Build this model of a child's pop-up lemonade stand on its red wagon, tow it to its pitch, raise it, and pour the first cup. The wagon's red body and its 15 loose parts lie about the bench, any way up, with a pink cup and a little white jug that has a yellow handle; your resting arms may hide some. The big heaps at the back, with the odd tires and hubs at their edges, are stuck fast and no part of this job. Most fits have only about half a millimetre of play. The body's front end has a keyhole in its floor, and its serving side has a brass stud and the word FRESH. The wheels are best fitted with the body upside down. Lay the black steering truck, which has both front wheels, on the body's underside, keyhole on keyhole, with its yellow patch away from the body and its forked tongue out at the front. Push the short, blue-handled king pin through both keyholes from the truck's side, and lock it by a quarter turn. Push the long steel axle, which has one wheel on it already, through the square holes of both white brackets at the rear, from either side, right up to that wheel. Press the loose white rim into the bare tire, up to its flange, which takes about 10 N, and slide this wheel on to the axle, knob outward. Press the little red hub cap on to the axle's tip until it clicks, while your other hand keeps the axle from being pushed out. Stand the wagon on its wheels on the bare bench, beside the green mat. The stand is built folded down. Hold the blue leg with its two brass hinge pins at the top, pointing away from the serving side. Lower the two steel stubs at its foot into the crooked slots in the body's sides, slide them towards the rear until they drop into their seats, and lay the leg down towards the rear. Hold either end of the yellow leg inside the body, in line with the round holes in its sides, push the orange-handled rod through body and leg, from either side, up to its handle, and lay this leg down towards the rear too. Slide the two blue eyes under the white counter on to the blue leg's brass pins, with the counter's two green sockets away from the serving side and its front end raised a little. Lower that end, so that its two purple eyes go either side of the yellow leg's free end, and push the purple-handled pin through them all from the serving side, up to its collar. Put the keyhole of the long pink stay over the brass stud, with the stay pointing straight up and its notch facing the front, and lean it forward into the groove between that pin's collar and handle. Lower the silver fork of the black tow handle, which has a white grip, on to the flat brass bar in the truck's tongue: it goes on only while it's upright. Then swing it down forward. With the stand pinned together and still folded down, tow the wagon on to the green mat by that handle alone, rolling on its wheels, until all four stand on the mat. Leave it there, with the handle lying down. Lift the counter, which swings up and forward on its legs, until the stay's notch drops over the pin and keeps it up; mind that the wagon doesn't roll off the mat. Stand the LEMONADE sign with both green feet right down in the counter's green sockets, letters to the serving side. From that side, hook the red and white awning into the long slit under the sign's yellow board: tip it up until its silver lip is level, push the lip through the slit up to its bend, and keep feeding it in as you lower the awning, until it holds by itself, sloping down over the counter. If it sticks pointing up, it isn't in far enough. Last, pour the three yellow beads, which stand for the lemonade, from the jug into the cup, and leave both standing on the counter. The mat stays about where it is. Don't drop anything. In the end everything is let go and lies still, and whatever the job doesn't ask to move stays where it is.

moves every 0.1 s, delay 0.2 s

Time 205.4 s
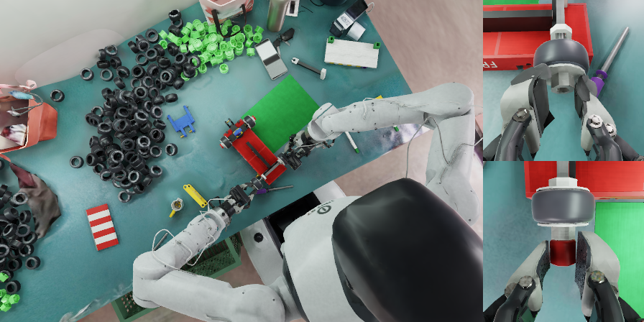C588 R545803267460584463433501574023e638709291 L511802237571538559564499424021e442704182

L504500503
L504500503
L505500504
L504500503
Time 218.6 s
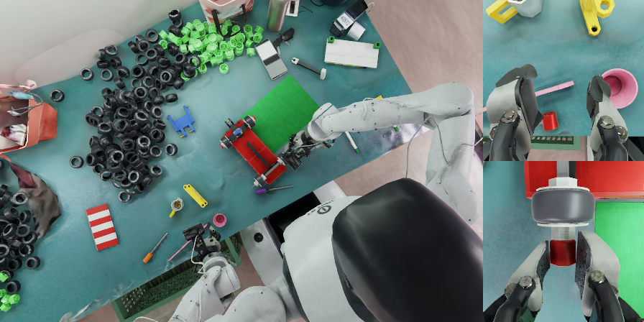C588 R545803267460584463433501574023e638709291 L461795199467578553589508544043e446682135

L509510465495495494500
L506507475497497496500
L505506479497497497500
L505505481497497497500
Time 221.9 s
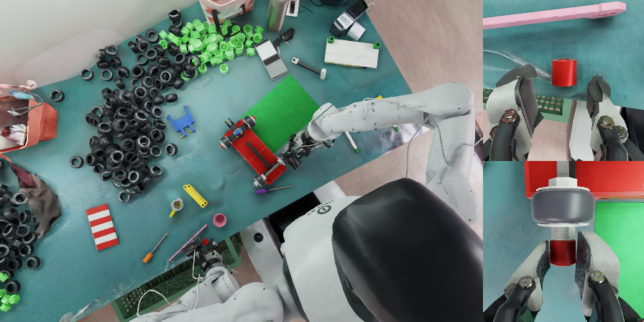C588 R545803267460584463433501574023e638709291 L463815180471587540580500560043e441692148

L499503502
hold
hold
hold
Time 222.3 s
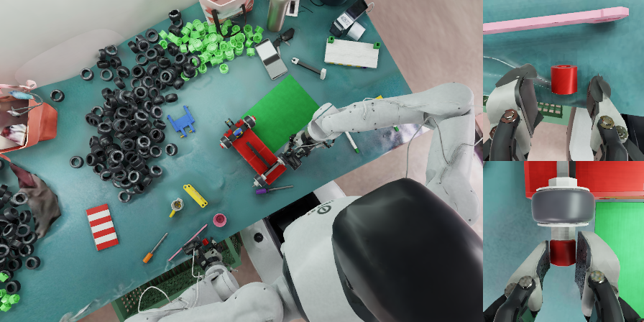C588 R545803267460584463433501574023e638709291 L462817180470587540580500560043e441693150

L500499501
L500498501
L500498501500500500460
L500499501500500500460
L500500501500500500470
L500500501500500500479
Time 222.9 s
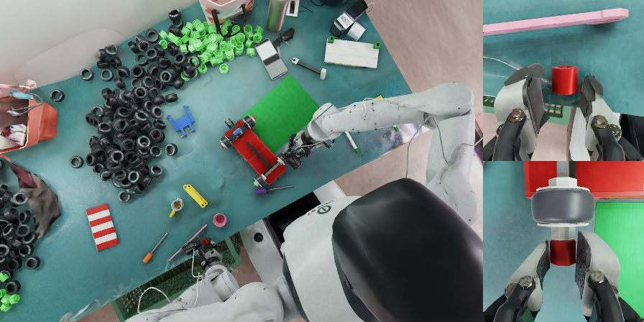C588 R545803267460584463433501574023e638709291 L462816181470587540580500560022e441693149

L500499501500500500479
L500499500500500500479
L500500500
hold
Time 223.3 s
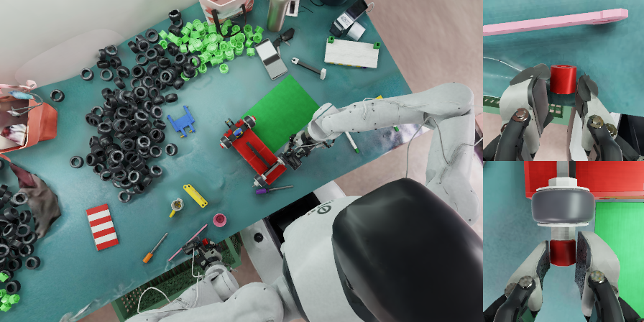C588 R545803267460584463433501574023e638709291 L462816181470587540580500560022e442691147

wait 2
L501482502500501500490
L502464503499502500490
L508457512498507499490
L514457522497513499490
L513466527497515500490
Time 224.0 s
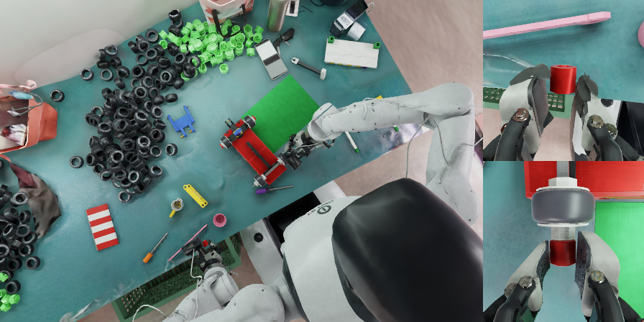C588 R545803267460584463433501574023e638709291 L465806182475589539585500553022e446683137

L513476527498516500490
L516488523498517499490
L516496522497517499490
L516499522497518499490
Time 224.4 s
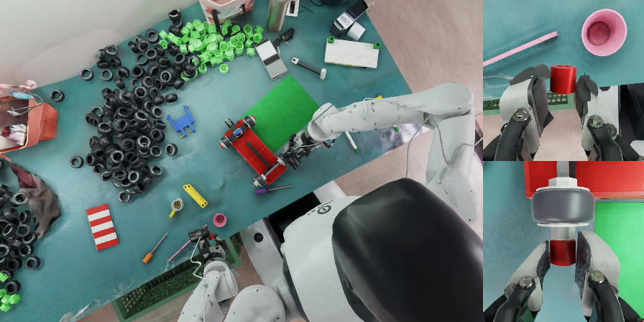C588 R545803267460584463433501574023e638709291 L471796192485591540595502531022e451677127

L516498524499518499490
L516499523499518499490
L516499523500518499490
L515499523500518499490
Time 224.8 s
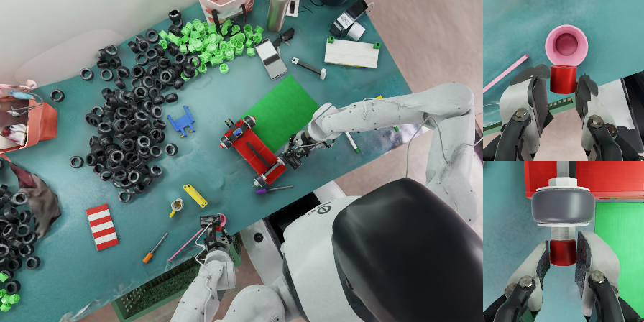C588 R545803267460584463433501574023e638709291 L479796200498592538600501504022e448679132

L514499523500518499490
L514499524502519499490
L513500523502518499490
L513500522502518499490
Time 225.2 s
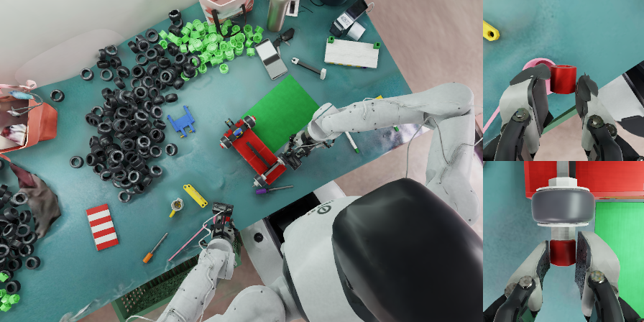C588 R545803267460584463433501574023e638709291 L486795209511592538597498477022e444683139

L514499524502518499490
L513499523503518499490
L513499524504518499490e495511518
L514503524504517499490e496514521
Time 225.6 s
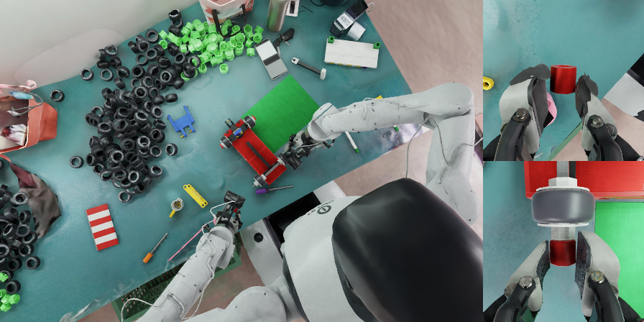C588 R545803267460584463433501574023e638709291 L493795217523591535587497452022e441686148

L515506522504516499490
L510505513502510500490
L506507511502506500490
L506509511502506499490
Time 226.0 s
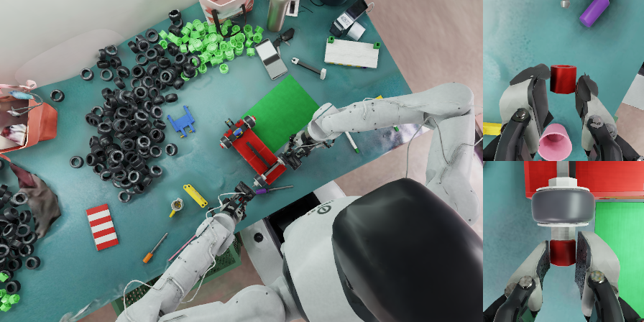C588 R545803267460584463433501574023e638709291 L499797225532589534575498434022e439691156

L506509510501506499490
L504508508501504500490
L503506507502503500490
L503505505501503500490
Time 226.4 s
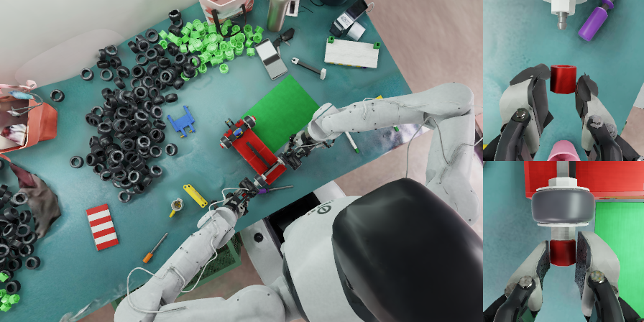C588 R545803267460584463433501574023e638709291 L502800229535588533570499428022e439693162

L503505504500503500490
L503505505501503500490
L503505505
L502503503501502500490
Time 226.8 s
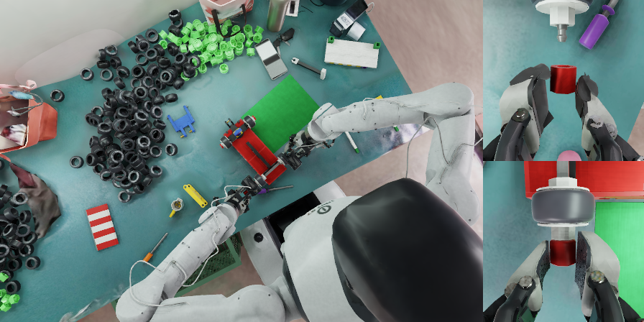C588 R545803267460584463433501574023e638709291 L503802231537587533567500425022e439695165

L500501502
hold
hold
hold
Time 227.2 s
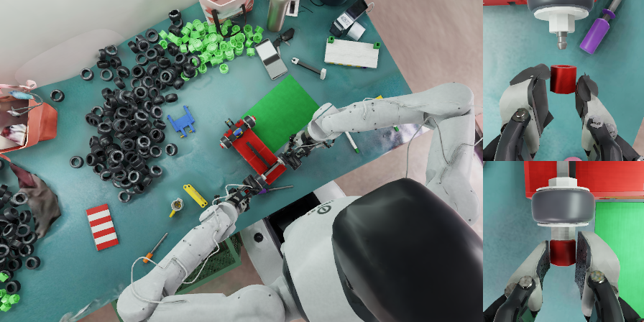C588 R545803267460584463433501574023e638709291 L504803232538587533565500424022e439696166

L502500503499498500490
L504500504499496500490
L505500504499496500490
L506500503499497499490
L504500502
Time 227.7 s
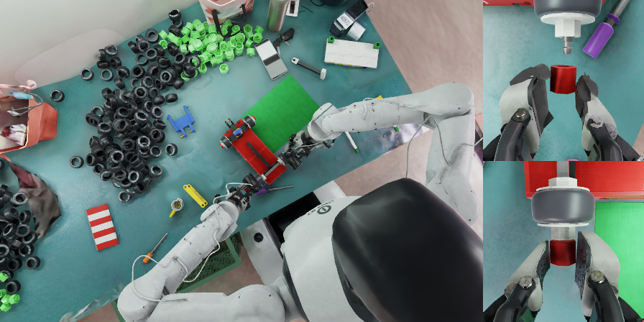C588 R545803267460584463433501574023e638709291 L505803233536587533569499427022e439697167

hold
hold
hold
hold
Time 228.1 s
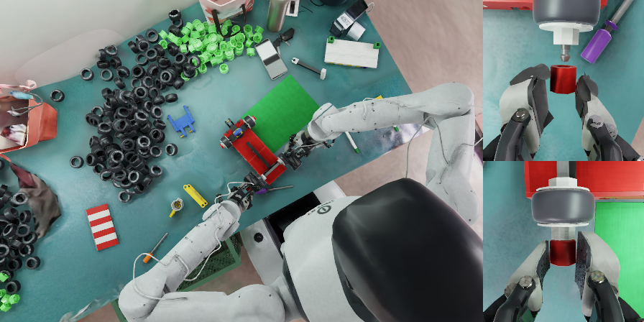C588 R545803267460584463433501574023e638709291 L506803233536587533569499428022e439697168

L502500501
L503500501
L503500501
L502500501
L502499502
L502499502
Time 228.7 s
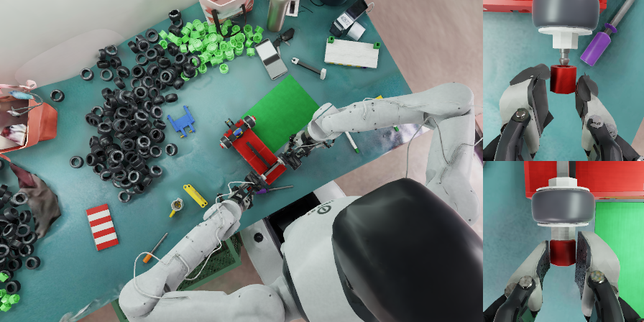C588 R545803267460584463433501574023e638709291 L507803234536587534569499428022e439698169

L503500502
L503500502
L503500502
L500500500
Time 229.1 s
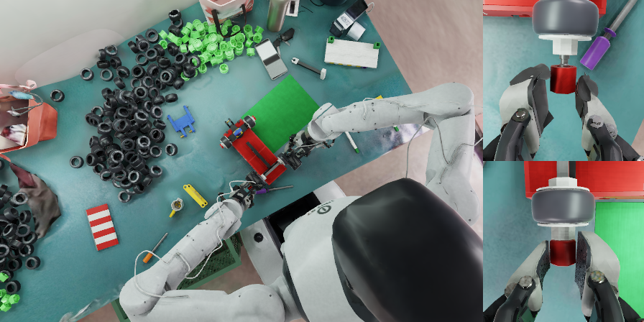C588 R545803267460584463433501574023e638709291 L507803235536587534570499428022e439698170

hold
hold
hold
hold
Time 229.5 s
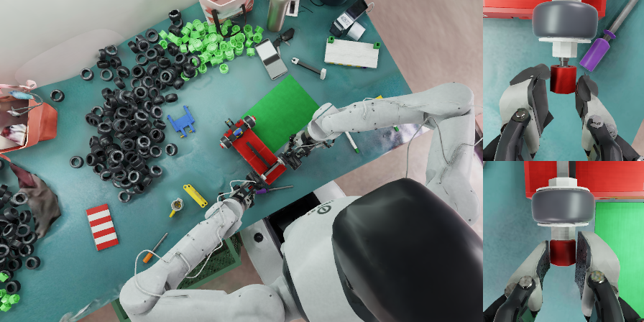C588 R545803267460584463433501574023e638709291 L508803235536587534569499428022e439698170

L501500500
hold
L502500501
L503500501
L503500501
L502500502
L503500502
L503500502
L503500502
